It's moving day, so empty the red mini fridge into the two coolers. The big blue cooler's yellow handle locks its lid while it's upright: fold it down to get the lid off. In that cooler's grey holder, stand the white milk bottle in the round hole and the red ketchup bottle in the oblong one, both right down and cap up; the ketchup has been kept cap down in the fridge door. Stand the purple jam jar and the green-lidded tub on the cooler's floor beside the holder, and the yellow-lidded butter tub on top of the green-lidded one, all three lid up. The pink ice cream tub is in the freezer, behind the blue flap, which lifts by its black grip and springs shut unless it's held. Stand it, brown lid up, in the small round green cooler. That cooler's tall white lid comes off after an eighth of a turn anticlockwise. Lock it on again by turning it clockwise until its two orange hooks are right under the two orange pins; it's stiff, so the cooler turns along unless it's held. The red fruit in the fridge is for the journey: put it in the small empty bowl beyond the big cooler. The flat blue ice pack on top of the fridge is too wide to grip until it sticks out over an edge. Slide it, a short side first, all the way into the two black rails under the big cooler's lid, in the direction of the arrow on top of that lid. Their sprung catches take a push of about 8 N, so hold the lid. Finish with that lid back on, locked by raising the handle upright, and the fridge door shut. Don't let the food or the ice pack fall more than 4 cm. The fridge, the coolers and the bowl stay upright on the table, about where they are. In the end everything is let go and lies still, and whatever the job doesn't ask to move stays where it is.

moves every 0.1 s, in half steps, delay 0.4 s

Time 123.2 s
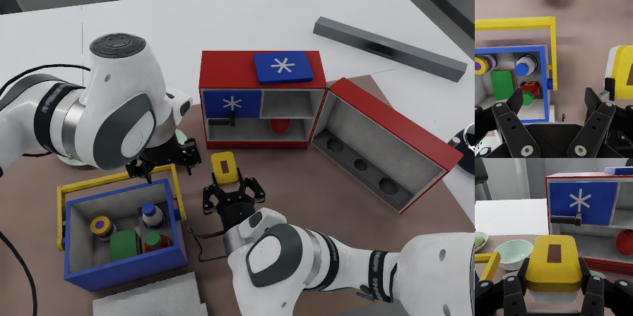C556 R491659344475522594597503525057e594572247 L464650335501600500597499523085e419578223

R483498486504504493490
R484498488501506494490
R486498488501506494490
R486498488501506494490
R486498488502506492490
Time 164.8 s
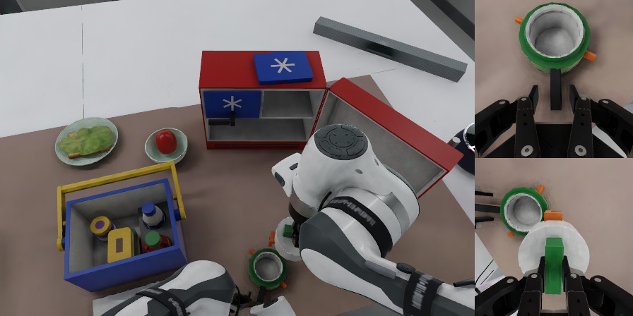C556 R537671313500600499520501598021e613572226 L515704281514588544595500469046e428575210

R567518553504512501490 L499472487
R553540544504508501490 L494446476
R532536530 L489444477
R517548523 L477428486502498499495
R509554523 L466418494503492495495
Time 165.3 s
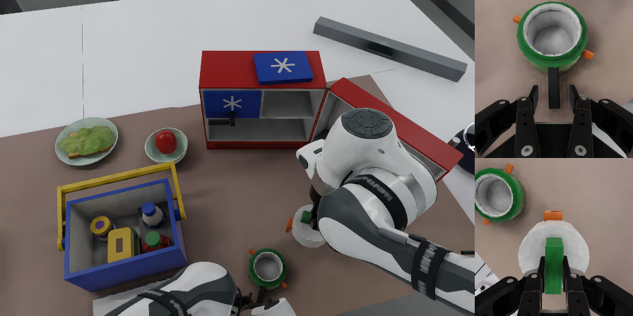C556 R549673321500600498530502595021e613572227 L515703280514588544595500469046e427575208

R507544522 L467430502501492494495
R505530522 L462440530500486492500
R505514522 L462452555497480487500
R503504521 L462462573494476484500
R503504521 L471480561493482488500
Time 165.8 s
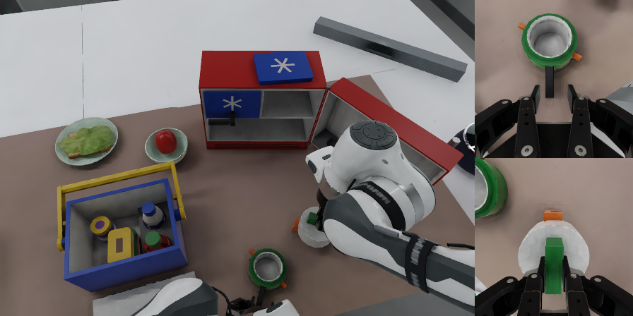C556 R553684323499600499532501595021e612572229 L515691277515588544596497472041e425573195

R503504521 L478480565491482486500
R503504521 L483474570492480484500
R504504519 L482468582490476481500
R504504519 L486480567491484486500
R506504518 L485482572491482486500
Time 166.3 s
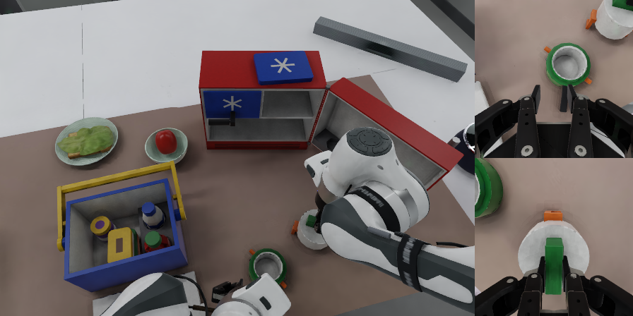C556 R553686323499600499532501595021e611572231 L508682287516587546599490486041e422573189

R505504514 L483486578490480483500
R504504509 L481486586488476481500
R502504507 L479486596487474476500
R502504507 L477488602485474476500
R502504507 L480490600487476476500
